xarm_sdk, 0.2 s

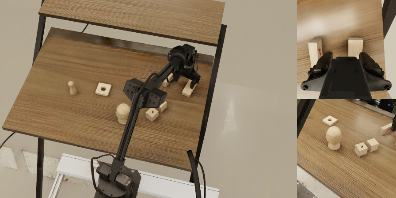R 408 -136 39, 0 -1 -100, -28 -96 1, 49. Camera -420 -183 1182, 54 11 -84, 21 -98 0
arm.set_servo_cartesian([408.1, -135.9, 38.6, 179.6, -0.1, -16.3])
arm.set_gripper_position(829)

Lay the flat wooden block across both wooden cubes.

arm.set_servo_cartesian([407.7, -139.3, 40.4, 179.4, -0.3, -16.1])
arm.set_gripper_position(850)
